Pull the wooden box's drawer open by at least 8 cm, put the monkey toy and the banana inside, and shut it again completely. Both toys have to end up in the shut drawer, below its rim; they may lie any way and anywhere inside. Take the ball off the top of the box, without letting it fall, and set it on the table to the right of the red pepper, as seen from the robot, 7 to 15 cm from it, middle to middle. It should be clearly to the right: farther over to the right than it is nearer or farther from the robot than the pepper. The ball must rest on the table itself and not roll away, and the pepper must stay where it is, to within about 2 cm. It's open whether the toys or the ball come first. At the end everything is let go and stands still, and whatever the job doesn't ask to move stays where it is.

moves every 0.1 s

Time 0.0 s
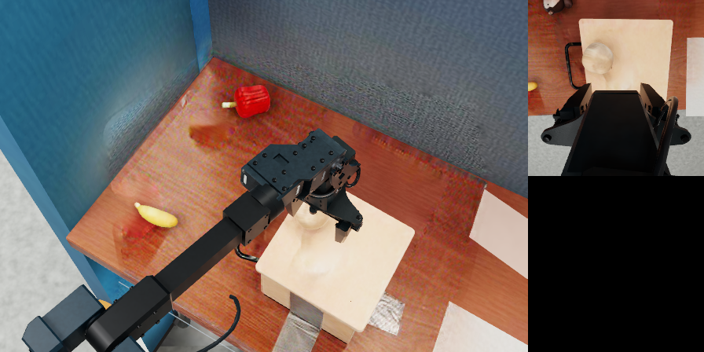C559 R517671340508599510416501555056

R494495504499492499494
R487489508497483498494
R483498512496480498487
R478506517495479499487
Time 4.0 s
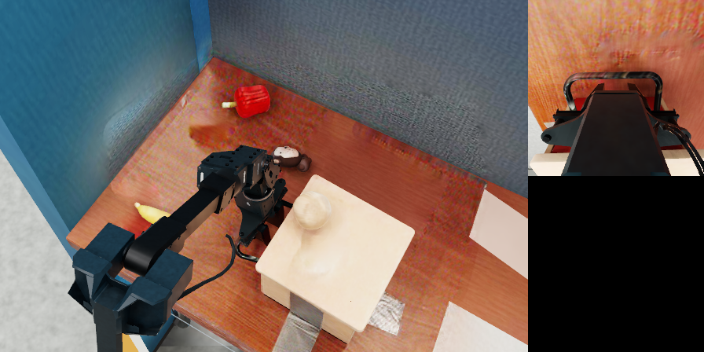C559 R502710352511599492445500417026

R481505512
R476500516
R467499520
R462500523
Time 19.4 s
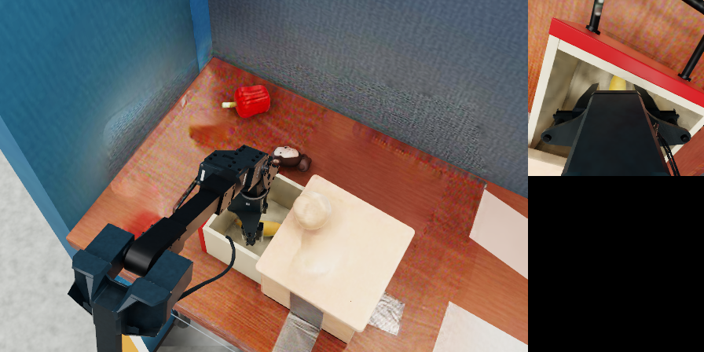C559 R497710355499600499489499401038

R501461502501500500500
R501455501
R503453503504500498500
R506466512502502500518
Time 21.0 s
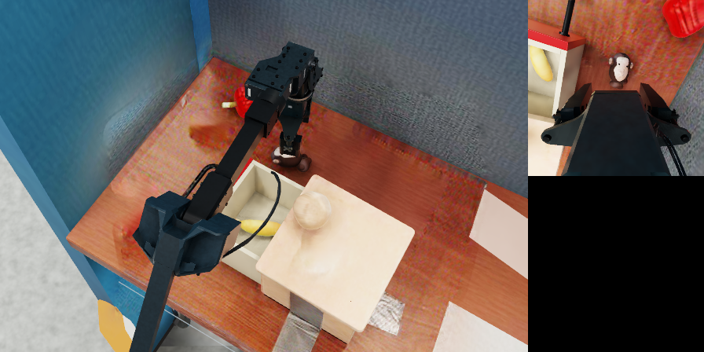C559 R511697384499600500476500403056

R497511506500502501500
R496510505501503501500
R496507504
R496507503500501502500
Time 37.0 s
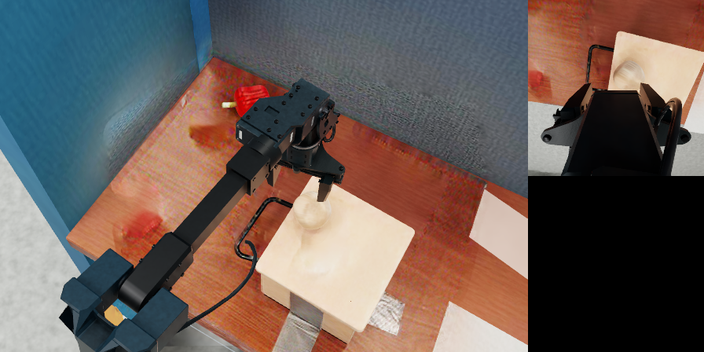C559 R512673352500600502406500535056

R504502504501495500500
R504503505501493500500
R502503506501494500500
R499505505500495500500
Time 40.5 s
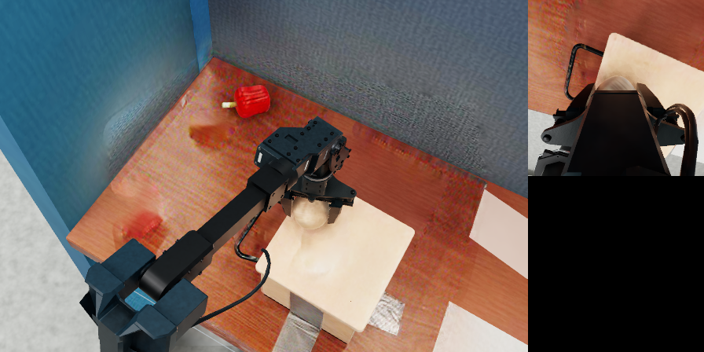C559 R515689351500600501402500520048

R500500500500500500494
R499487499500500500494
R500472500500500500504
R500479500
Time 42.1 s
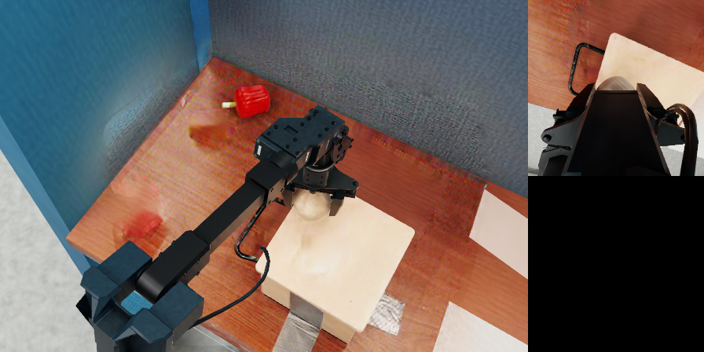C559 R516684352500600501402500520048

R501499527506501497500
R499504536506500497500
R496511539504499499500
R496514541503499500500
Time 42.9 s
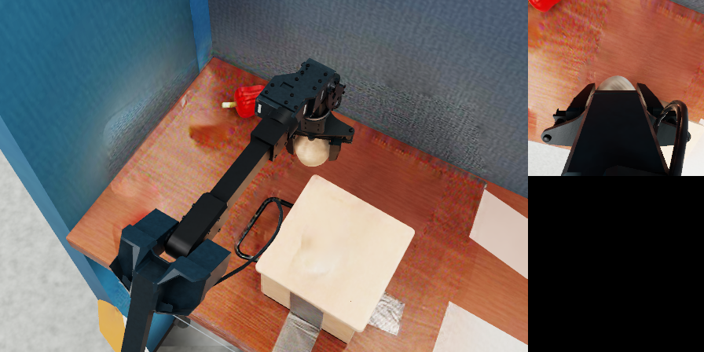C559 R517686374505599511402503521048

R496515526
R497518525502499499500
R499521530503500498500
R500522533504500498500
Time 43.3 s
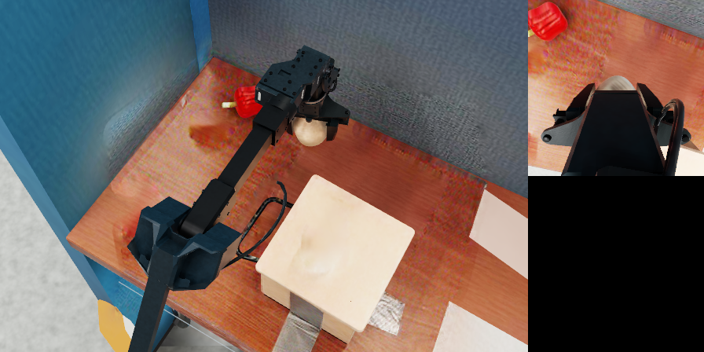C559 R517691385507598516402504522048

R497528531504499498500
R497532530505499498500
R498523519503499499500
R498523512502500499500
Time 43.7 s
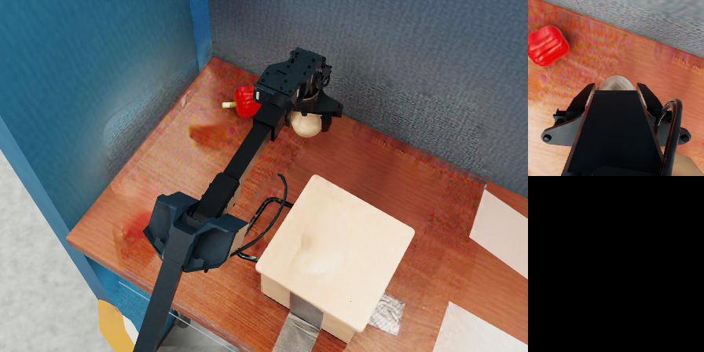C559 R516701394509597520402505521048

R498525511503500498500
R498519508503500498500
R498516505504500498500
R498516505505500498500
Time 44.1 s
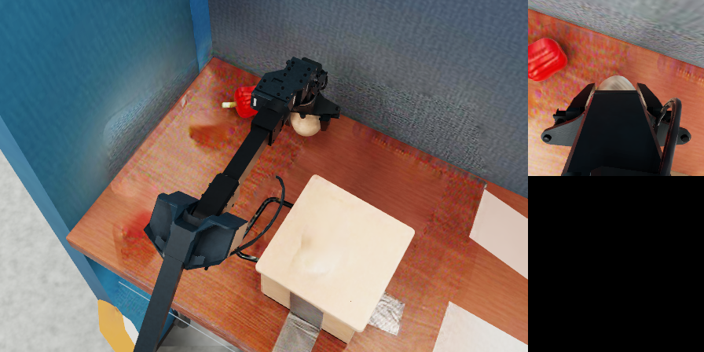C559 R517706398512595527403506521048

R499517502
R499515500
R499513500
R499510500
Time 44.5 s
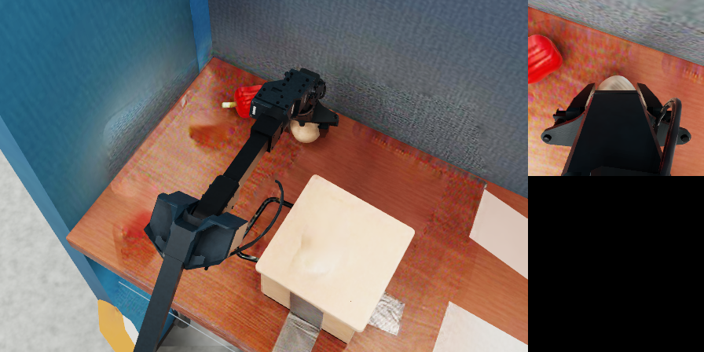C559 R517710398513595529403507522048

R498510501
R499511501
R499511500
R499510500
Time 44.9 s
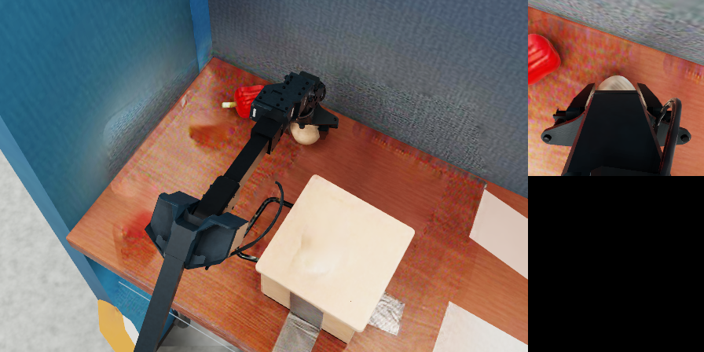C559 R517712398513595529403507522048

R499510500
R498509501500499500514
R499506500500500500510
R499505500500500500507
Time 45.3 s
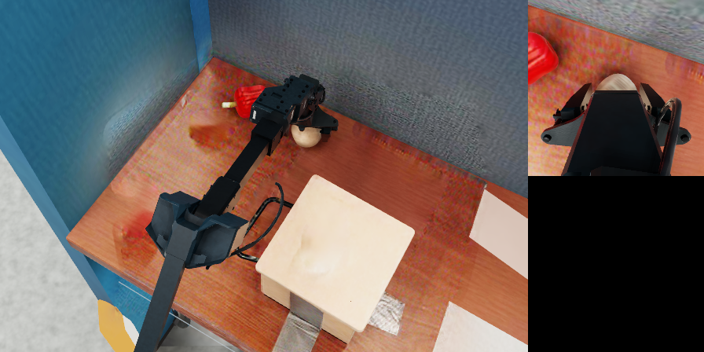C559 R517713398514595529403507522055

R498505500
R499505500
R499504500
R499504500
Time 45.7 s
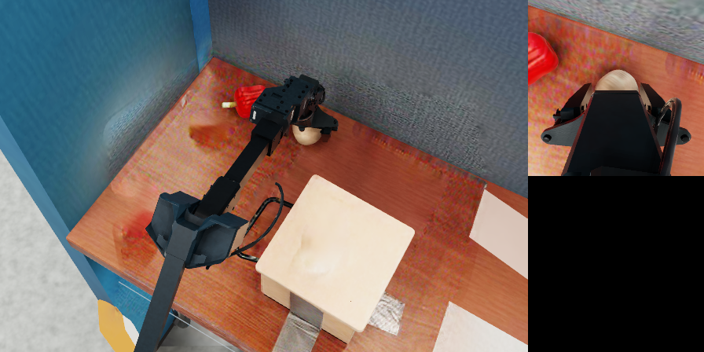C559 R517713398514594530403507522056

R499503500
R499502500
hold
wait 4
R498487496
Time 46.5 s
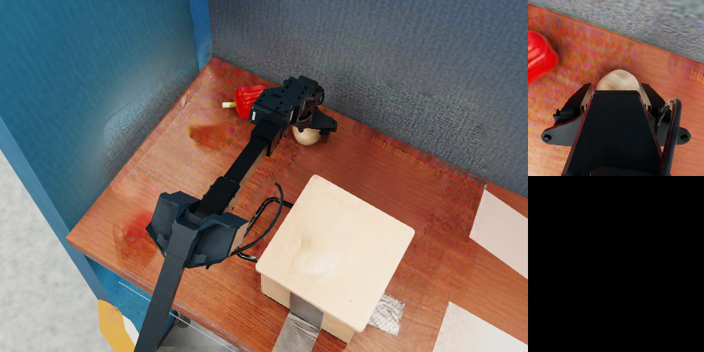C559 R516714398513595529403507522056

R496475492499500500500
R496464489
R496456491
R496463491
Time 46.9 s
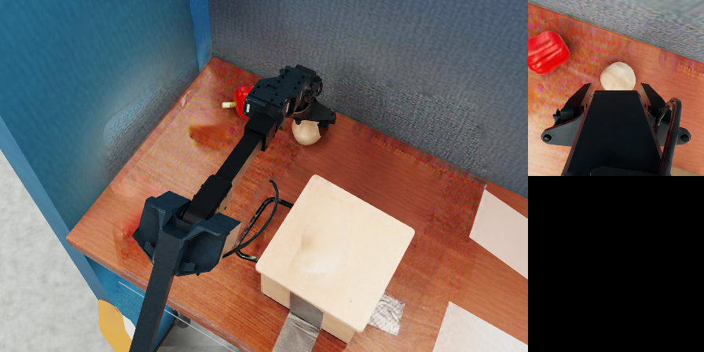C559 R515703395514594530403507521056

R497471493
R498483495
R499491497
R500496498
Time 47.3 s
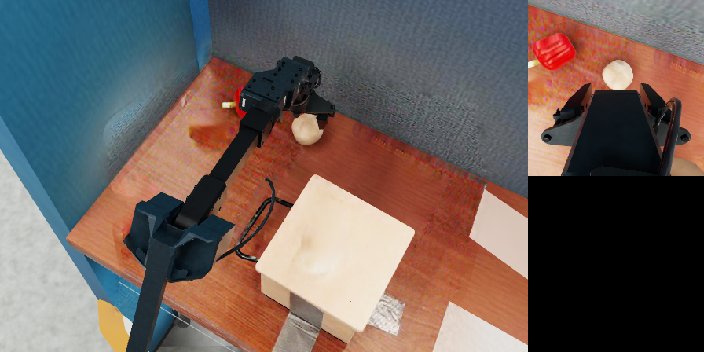C559 R514698394514594531403507521056

R500497499
R500498498
R500498499
R500498500
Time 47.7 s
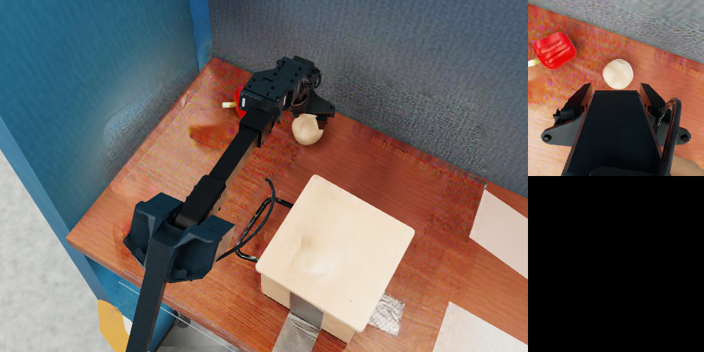C559 R514698394514594530403507521056

hold
hold
hold
hold
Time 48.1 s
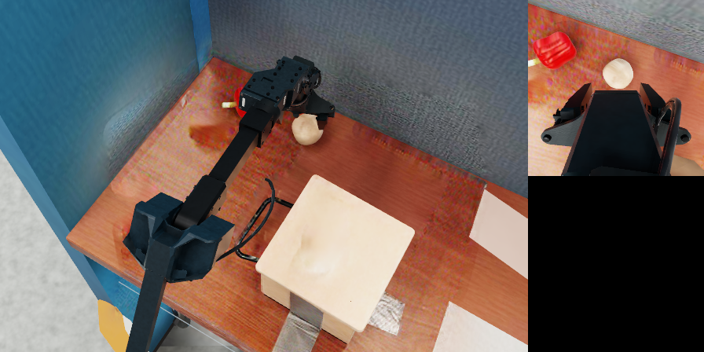C559 R514698394514594530403507522056

hold
hold
hold
hold
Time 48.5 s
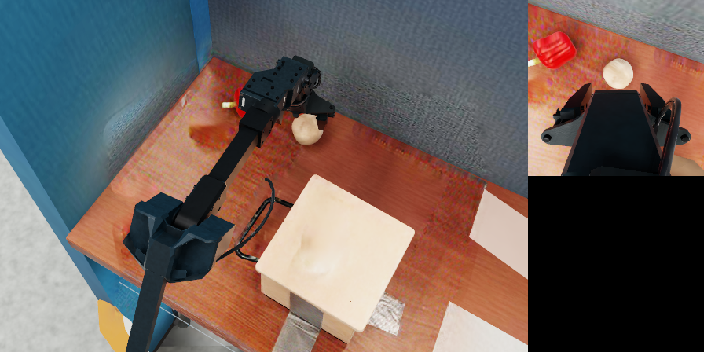C559 R514698394514594530403507522056

hold
hold
hold
hold
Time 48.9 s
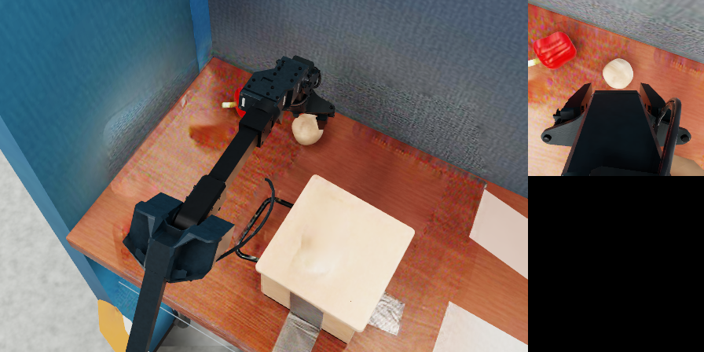C559 R514697394514594530403507521056

done
